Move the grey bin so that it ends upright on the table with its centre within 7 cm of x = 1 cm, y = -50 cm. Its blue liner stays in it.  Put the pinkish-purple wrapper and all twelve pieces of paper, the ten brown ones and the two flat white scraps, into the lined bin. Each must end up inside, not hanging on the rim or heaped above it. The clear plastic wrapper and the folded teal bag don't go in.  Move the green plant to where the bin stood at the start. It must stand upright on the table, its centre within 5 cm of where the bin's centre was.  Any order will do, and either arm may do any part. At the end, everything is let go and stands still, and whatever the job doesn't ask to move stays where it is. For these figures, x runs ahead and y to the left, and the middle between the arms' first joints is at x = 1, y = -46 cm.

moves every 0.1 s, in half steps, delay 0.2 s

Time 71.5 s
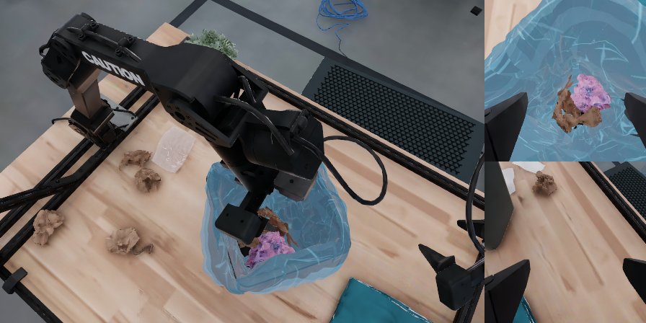C566 R579632278468573560588500547079 L513617289543587476450501413079

L476492573508490515500
L484494544504494509500
L490496546503492508500
L490500560502490510500
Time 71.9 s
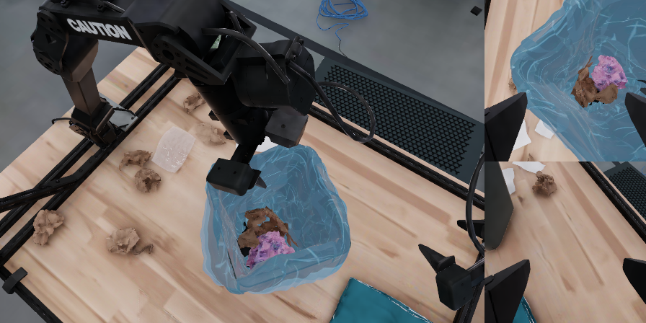C566 R579632278468573560588500547079 L509614302539590482456501410079

L488498577504486511500
L492498547502492505500
L495508545500492504500
L500516558499488506500
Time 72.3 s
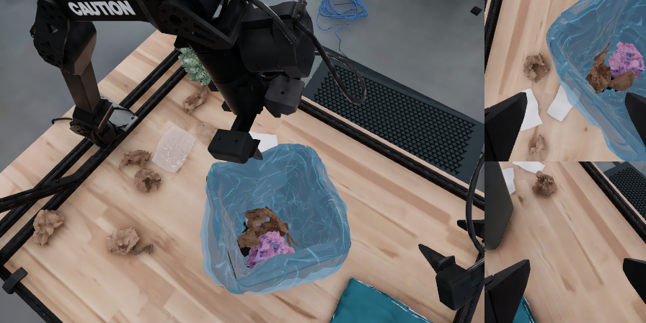C566 R579632278468573560588500547079 L507613314534593487463500407079

L501520572499484506500
L501514543500490504500
L501528534500492509500
L501544538502492514500
